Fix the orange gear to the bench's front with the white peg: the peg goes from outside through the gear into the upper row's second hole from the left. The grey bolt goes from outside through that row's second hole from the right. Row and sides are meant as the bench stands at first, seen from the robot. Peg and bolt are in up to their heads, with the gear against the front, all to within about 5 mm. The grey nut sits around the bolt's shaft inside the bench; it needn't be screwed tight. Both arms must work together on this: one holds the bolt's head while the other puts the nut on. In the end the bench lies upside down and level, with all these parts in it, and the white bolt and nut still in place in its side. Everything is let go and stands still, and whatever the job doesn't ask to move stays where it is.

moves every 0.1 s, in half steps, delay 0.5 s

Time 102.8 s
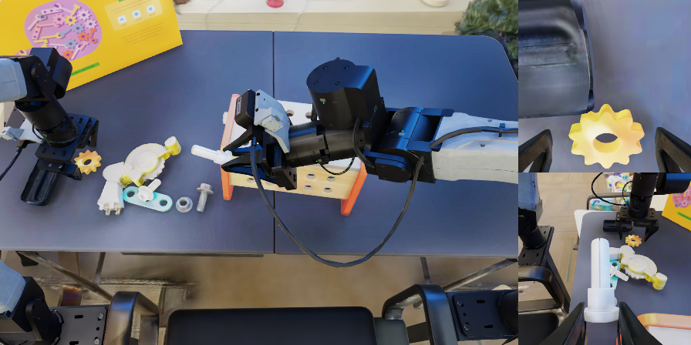C562 R491614314408540504504499600025 L413666342500600499518501598078

L509502501
L509500501
L506500500
hold
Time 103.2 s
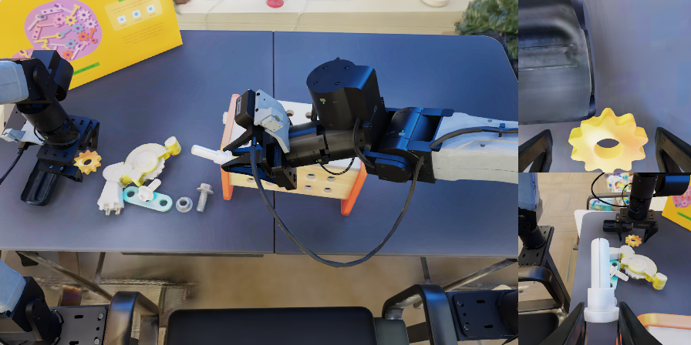C562 R491615314408540504504499600025 L413667342500600499518501598078

hold
hold
L500500500502498499495
L500500500502498499495
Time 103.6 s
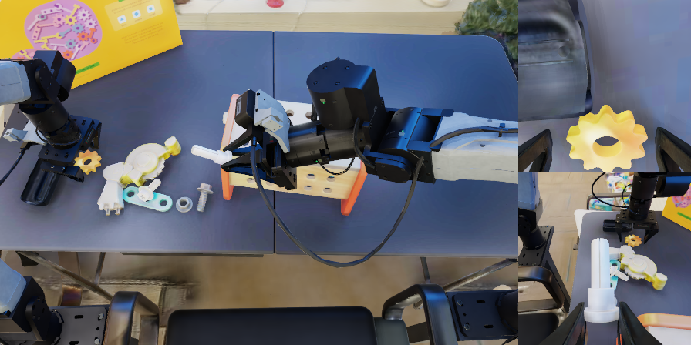C562 R491615314408540504504499600025 L414667342500600499519501598078

L499500498500498500493
L498498496499500498493
L499498498499500498493
L499498498499500498493
